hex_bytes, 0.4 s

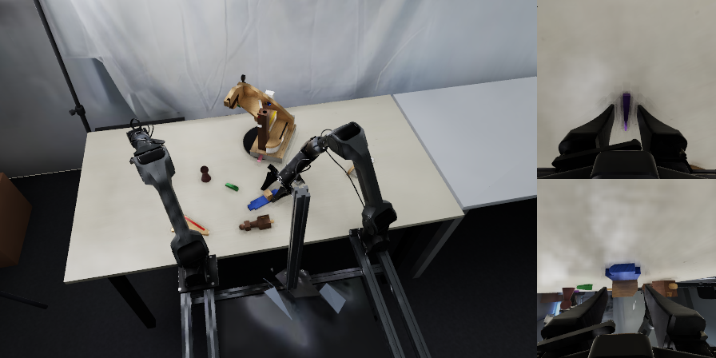R 5 1117 831, -67 61 -43, 53 0 -85, 59. L -436 1125 931, 2 100 6, 98 -1 -21, 34. Camera 1146, 0 78 63, 100 0 0

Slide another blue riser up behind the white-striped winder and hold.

7FB80A7FD7FC7F88106588008027FE7FD8047FDA6F
